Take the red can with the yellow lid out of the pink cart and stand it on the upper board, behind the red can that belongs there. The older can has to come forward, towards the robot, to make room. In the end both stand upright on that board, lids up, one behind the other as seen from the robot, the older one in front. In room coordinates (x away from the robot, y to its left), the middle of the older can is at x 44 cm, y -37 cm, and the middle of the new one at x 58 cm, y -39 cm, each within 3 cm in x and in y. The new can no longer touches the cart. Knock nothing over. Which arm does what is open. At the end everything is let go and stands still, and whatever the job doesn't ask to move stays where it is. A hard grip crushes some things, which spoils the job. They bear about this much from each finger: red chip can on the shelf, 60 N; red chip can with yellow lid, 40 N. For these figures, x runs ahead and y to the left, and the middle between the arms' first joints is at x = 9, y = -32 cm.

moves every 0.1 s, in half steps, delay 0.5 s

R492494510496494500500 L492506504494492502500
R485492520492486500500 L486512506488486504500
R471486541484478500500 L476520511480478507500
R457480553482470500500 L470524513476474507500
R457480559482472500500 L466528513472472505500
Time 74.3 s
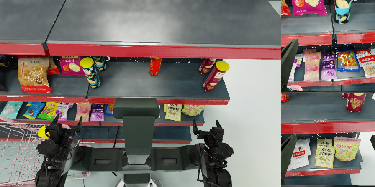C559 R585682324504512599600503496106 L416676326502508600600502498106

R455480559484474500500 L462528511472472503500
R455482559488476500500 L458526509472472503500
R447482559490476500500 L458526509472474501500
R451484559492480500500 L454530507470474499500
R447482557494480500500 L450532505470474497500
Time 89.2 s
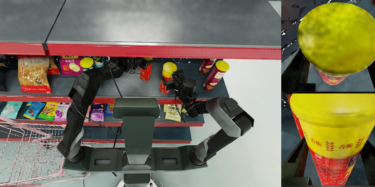C559 R538665384462518591592501538067 L515659411562539568573500432067

L500516506
L498512504500498502540
L496510502500498502540
L494510500500498504529
L494512498498498504509
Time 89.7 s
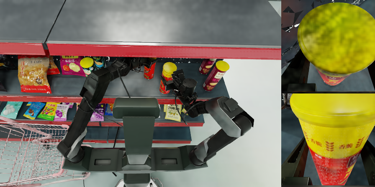C559 R538665384462518591592501538067 L520664417562538568574500432067

L482502484
L469496471
L455488457
L449482449
L443482447
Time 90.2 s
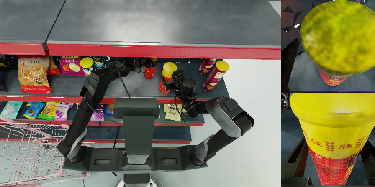C559 R538665384462518591592501538067 L520665417562538568574501432105

L441482449
R482500500 L439482452
R464500501 L437484454
R442498501 L437484456
R432496502500496502490 L435486456
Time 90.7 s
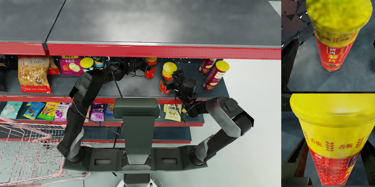C559 R538665384462518591592501538067 L513663408562538568574501432105

R426496500500494502490 L433484460
R426500500500494500490 L431484462
R426504502500492500490 L429486464
R428506502500492500490 L429486466
R442516501500492500490 L439490474
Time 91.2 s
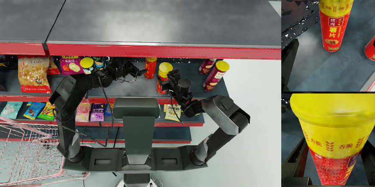C559 R532665384463518591593501537067 L500659397562539568574501432105

R454526501500490500490 L449492479
R474526503500494500490 L464500485
R488524500500496500490 L470502489
R496514498500496500540 L482506494
R498508498498498498540 L488506498
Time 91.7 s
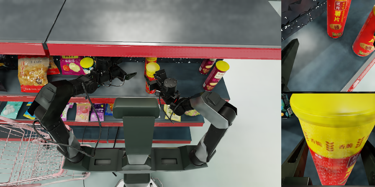C559 R515666384458518589591501542067 L485655388563538568574501432105

R502508498498500498529 L494510500
R504508496498500498509 L494510502
R515502474 L496510502
R527496451 L496508502
R530484437 L496508500
